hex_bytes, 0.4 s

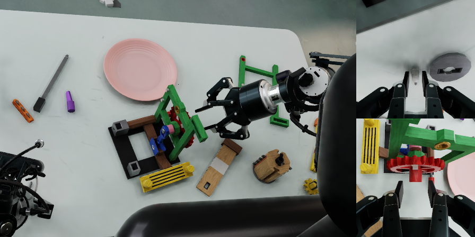R 261 731 406, -56 83 3, -38 -29 88, 40. L -95 836 223, 5 93 36, -99 0 15, 25. Camera 857, 23 85 47, 96 -27 0

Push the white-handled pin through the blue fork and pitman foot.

80080080080080080089C7FB7EF7FC8147F881CFFF
